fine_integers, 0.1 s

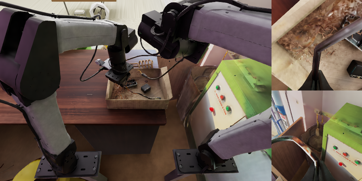R 290 -202 297, 61 -69 -39, -74 -67 1, 5. L 294 61 103, 2 -3 -100, 80 -60 4, 4. Camera -96 12 550, 62 -2 -78, -2 -100 1
28995,-20152,29701,20964,-9316,13886,464,29373,6076,10312,27761,13875,132,423

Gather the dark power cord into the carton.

29971,-18071,26091,20940,-9179,14473,0,29687,5587,9241,27982,13480,-2011,0
